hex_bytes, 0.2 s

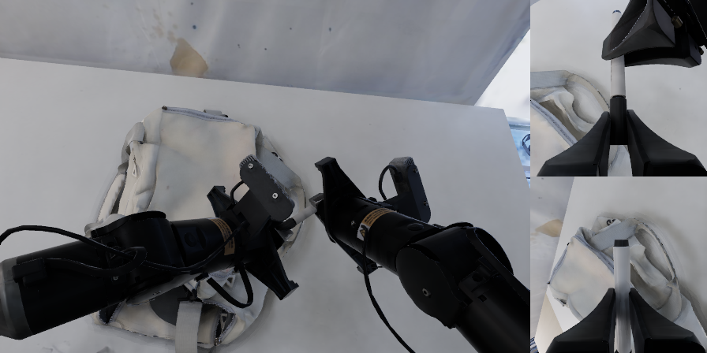R 84 428 224, -32 71 63, 40 70 -59, 12. L 20 434 186, 56 72 41, 58 2 -82, 13. Camera 640, 0 84 54, 100 0 0

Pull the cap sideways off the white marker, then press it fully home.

7C48027F57FD81A7FFFFF85280984B7FE7FF811FFF
